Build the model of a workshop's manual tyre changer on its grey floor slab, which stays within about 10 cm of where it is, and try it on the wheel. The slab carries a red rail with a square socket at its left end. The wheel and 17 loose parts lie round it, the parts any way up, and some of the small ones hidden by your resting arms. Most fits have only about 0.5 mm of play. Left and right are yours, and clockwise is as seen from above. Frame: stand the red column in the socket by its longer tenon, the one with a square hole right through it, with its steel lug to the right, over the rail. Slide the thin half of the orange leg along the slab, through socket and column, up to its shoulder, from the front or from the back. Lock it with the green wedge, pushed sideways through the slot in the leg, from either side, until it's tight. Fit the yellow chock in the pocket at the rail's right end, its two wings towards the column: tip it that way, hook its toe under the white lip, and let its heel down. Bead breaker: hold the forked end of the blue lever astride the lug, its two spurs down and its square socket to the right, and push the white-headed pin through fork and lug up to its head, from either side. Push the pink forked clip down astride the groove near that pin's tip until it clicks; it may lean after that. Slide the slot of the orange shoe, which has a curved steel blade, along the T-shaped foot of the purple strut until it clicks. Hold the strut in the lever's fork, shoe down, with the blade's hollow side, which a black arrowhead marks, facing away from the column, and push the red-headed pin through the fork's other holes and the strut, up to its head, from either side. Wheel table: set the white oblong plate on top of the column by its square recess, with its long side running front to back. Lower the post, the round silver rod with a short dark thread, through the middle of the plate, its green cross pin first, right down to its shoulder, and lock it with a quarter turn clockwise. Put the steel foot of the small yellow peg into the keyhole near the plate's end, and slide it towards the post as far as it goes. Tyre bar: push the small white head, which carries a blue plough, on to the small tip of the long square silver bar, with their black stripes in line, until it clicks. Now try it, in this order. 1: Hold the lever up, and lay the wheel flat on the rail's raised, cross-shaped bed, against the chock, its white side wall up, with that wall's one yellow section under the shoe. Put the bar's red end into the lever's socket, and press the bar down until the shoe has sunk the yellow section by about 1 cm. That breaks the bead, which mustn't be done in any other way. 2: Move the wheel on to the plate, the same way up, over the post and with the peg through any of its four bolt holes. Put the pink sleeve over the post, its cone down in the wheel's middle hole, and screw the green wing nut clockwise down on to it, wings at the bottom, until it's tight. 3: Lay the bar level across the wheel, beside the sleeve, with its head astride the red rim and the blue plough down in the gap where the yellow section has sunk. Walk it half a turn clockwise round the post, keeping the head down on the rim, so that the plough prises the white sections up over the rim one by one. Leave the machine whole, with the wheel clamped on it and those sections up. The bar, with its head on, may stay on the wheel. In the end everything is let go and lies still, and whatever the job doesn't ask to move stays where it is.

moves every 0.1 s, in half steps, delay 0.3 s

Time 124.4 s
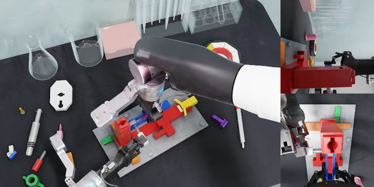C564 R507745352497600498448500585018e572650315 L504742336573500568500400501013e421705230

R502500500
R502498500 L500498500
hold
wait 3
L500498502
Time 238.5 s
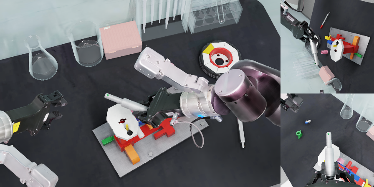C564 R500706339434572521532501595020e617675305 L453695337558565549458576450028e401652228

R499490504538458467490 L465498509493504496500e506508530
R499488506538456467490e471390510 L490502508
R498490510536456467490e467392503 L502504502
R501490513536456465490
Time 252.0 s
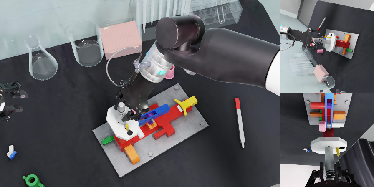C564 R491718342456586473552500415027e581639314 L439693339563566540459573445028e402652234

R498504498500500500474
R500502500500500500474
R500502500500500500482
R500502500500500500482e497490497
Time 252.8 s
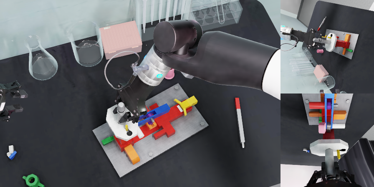C564 R490720341456586473552500415020e580639314 L439693339563566540459573445028e402652234

hold
R500500500500518500490
R500500502500534500490
R502500500500538500490
R502500500500538500490
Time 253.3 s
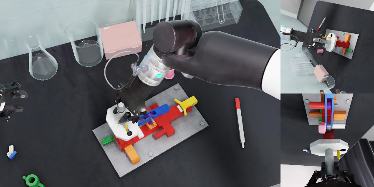C564 R490720342455586474550500413020e581639314 L439693339563566540459573445028e402652234

R502500500500538500490
R502500500500538500490
R502500500500538500490
R502500500500538500490
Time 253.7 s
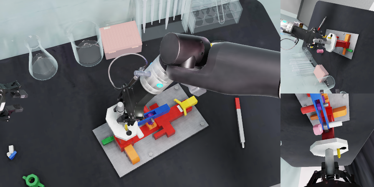C564 R489719342449586489520500402020e589637314 L439693339563566540459573445028e402652234

R502500500500538500490
R502500500500538500490
R502500500500538502490
R502500500500538502490
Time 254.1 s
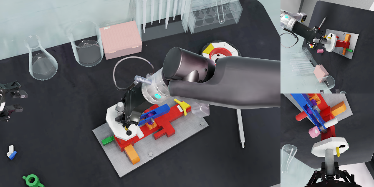C564 R490720342449586505491500400020e594638314 L439693339563566540459573445028e402652234

R502502500498538500490
R500502500498538500490
R500500500500538500490
R500500500500538500490
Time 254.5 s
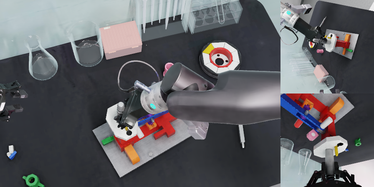C564 R490719343452586519462499407020e596641314 L439693339563566540459573445028e402652234

R500502500500538500490e483512504
R500502500500538500490e480512506
R500502500498530500490
R500502500500522500490
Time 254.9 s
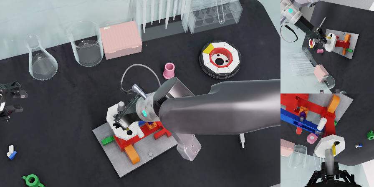C564 R490719343459586532437499422020e593641314 L439693339563566540459573445028e402652234

R500500500500520500490
R500502500498520500490
R500502500498522500490
R500500500500522500490
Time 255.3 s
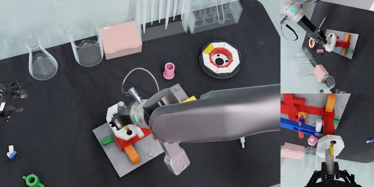C564 R490720343466586539424499436020e590643315 L439693339563566540459573445028e402652234

R500500500500520500490
R500502500500520500490
R500502500500522500490
R500500500498522500490
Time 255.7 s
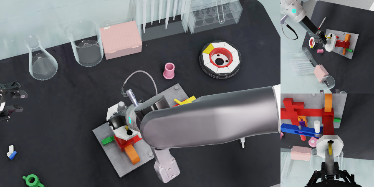C564 R491720344472586543415499448020e586643315 L439693339563566540459573445028e402652234

R500500500500500500490
R500500500500500500490
R502500500498506500490
hold
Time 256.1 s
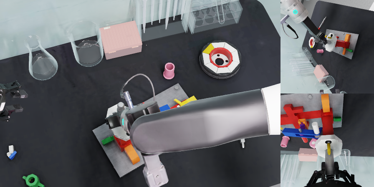C564 R490720343476586546410499456020e582643315 L439693339563566540459573445028e402652234

hold
hold
hold
R500500500500500500514
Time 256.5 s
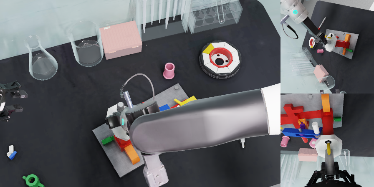C564 R490720343478586546409499458020e582643315 L439693339563566540459573445028e402652234

R500500500500500500508
R500500500500500500506
hold
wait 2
R503492497
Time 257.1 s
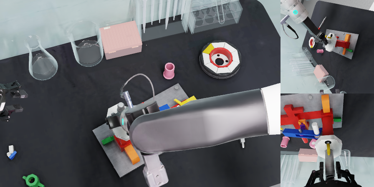C564 R491720343478586545409499458028e582643315 L439693339563566540459573445028e402652234

R504484493
R507470487
R510460482e509450488
R512446482502502502500e512436482
R517434489505504503500
R517450496504508509500
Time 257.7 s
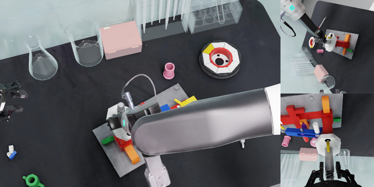C564 R492715340477587544409498458028e584639314 L439693339563566540459573445028e402652234

R516468501505512513500
R524472503505516515500e530464482
R528464502506518518500e538456477
R527474510501520523523
